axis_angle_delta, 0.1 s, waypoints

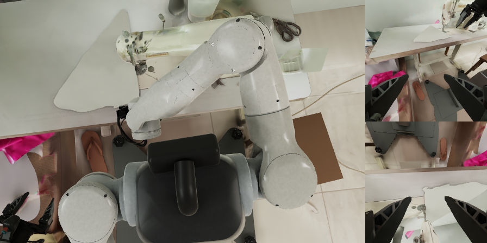R 290 114 94, 37 13 -92, -1 99 13, 76. L 31 471 85, 75 -32 -58, -38 -92 1, 82. Camera 13 9 1075, 20 -3 -98, -15 -99 0

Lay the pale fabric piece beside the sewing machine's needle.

right position: -0.3 0.0 0.8; rotation: 1.00 -0.06 -0.01 0.6; gripper: 7.6
left position: 0.1 0.0 0.0
